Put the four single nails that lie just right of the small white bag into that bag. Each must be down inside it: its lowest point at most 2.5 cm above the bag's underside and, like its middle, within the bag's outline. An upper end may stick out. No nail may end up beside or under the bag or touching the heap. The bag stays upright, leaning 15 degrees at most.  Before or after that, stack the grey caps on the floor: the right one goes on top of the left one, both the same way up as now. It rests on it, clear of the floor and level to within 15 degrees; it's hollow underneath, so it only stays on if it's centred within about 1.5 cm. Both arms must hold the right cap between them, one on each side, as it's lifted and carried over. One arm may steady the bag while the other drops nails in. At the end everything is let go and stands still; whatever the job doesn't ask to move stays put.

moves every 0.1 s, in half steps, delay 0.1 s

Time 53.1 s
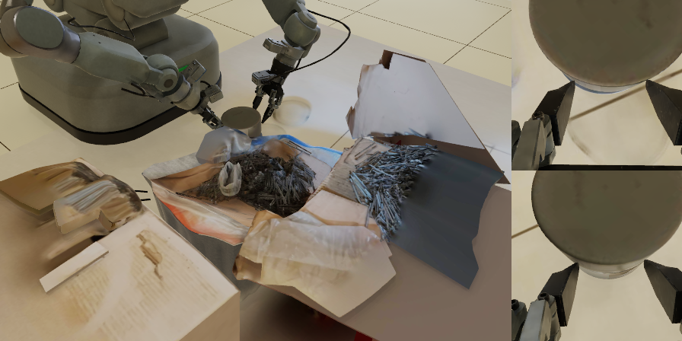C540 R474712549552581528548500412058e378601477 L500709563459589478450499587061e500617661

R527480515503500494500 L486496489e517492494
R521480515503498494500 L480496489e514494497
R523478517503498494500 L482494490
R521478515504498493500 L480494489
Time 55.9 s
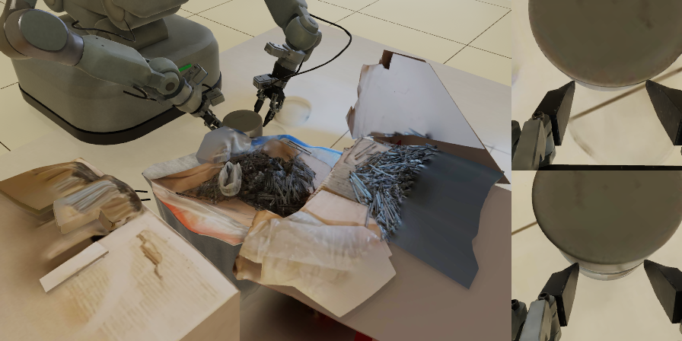C540 R475715549552581528548499412058e379602479 L501712563459589478451500587061e503616660

R521494518504498493500 L479508490
R521492515503498494500 L480506489
R518490513 L476500487497502506500
R516488513 L474496486496502504500
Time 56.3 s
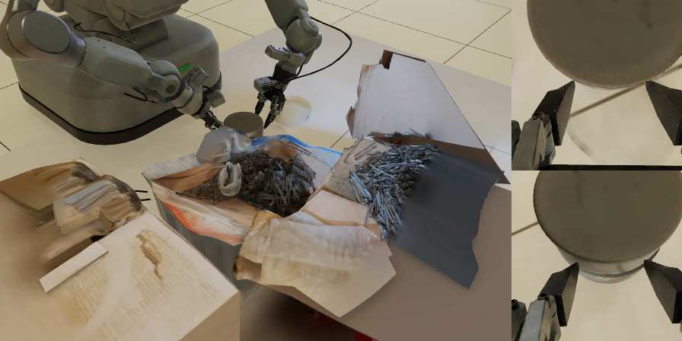C540 R475716550553580528548499412058e379603479 L501715564460589478451499587061e504615660

R516488513 L474494486496502504500
R516488513 L474494486496502504500
R516488513 L474494486496502504500
R516488513 L474494486496502504500
R516488513 L474494486496502504500
R516488513 L474494486496502504500
R509488508 L482494490496502504500
R501488504 L487494493496502504500
R484482496 L506488503496502504500
R470478488 L527486515
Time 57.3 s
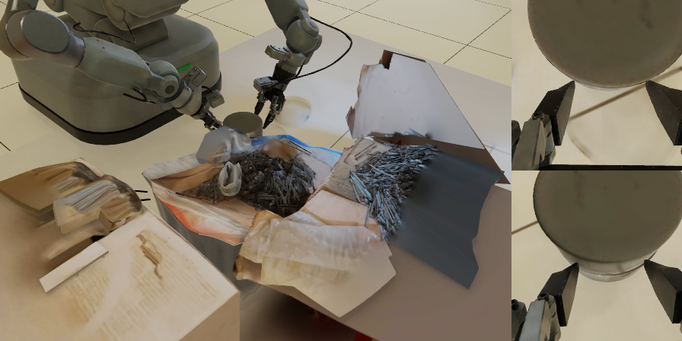C540 R475716549553580529548499412058e378602479 L501714563458588477452500588061e504615660

R467448485501500499514 L541452521500500500512
R470420482500500500515 L543420517501500499512
R482394490501500499523e439446482 L535398507500500497521e543446531
R484392490501500499516e438446486 L531396505497500497515e546440531
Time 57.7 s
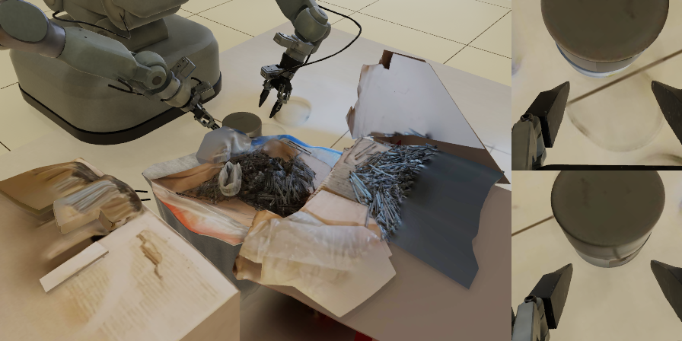C540 R468705546554579529548500412072e371595475 L506704567456587478452498588072e508610664

R490432499503500497510 L520438505500502497510
R499472501 L506478500
R500496500 L499496499
hold
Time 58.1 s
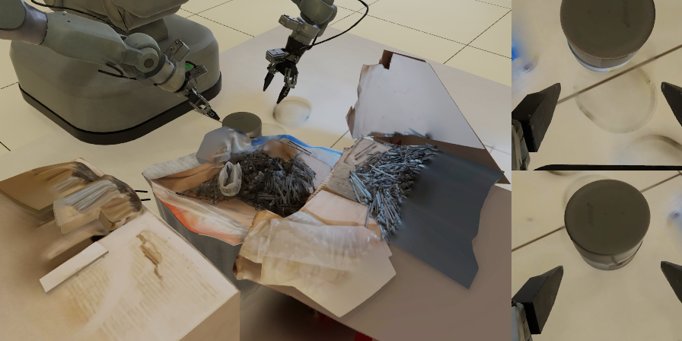C540 R467694545555578530548500412084e364589474 L509693568457588477452499588084e513604667

hold
hold
hold
hold
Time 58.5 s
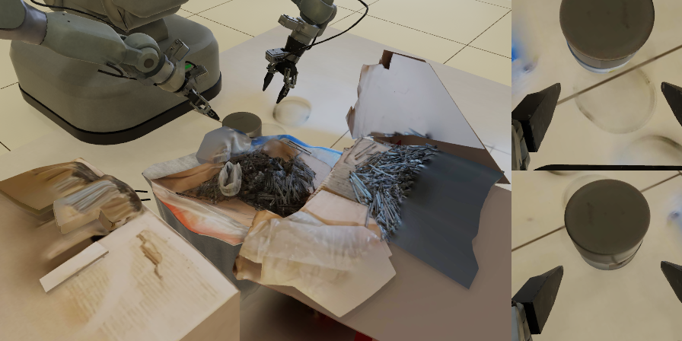C540 R467694545555578530548500412084e364589474 L509693568457588478452499588084e513604667

hold
hold
hold
hold
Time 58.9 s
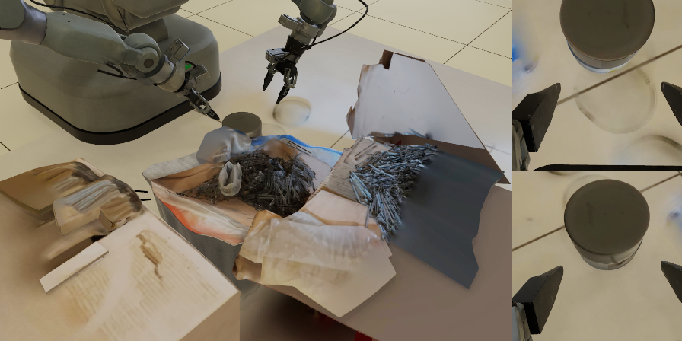C540 R467694545555578530548500412084e364589474 L509693568457588478452499588084e513604667

hold
hold
hold
hold
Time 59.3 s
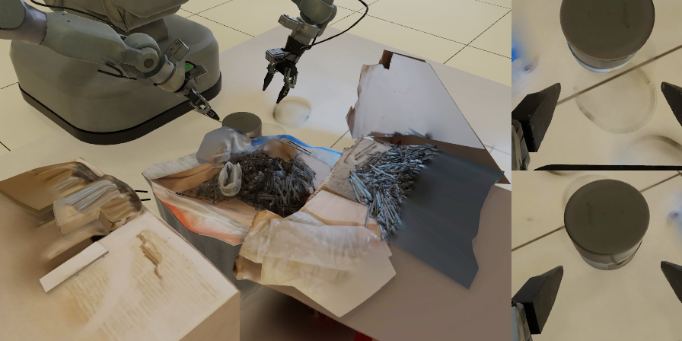C540 R467694545555578530548500412084e364589474 L509693568457588478452499588084e513604667

done
